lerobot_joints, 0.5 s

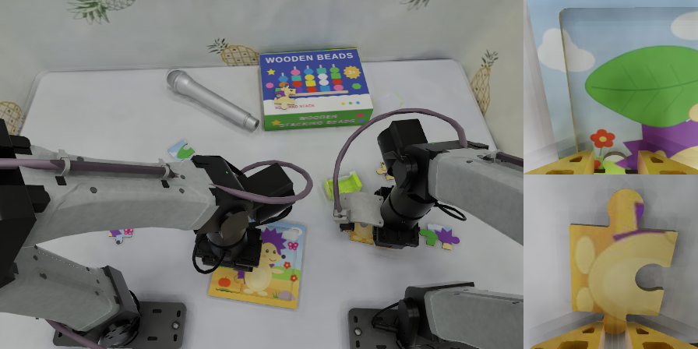R joints 8 74 29 -45 0 -75, 168 -205 12, 2 1 -100, 99 -12 2, 10. L joints -57 84 38 -45 0 -50, 112 61 15, -1 2 -100, -11 -99 -2, 23. Camera -77 -8 635, 50 3 -87, 4 -100 -2
{"right_j1.pos": 8.3, "right_j2.pos": 73.9, "right_j3.pos": 29.5, "right_j4.pos": -44.7, "right_j5.pos": 0.3, "right_j6.pos": -74.8, "right_grip.pos": 11, "left_j1.pos": -56.7, "left_j2.pos": 84.2, "left_j3.pos": 38.0, "left_j4.pos": -44.9, "left_j5.pos": 0.4, "left_j6.pos": -49.9, "left_grip.pos": 24}

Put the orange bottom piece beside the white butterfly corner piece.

{"right_j1.pos": 8.2, "right_j2.pos": 75.2, "right_j3.pos": 29.8, "right_j4.pos": -45.1, "right_j5.pos": 0.3, "right_j6.pos": -74.8, "right_grip.pos": 26, "left_j1.pos": -56.7, "left_j2.pos": 85.7, "left_j3.pos": 38.4, "left_j4.pos": -45.4, "left_j5.pos": 0.4, "left_j6.pos": -49.9, "left_grip.pos": 5}
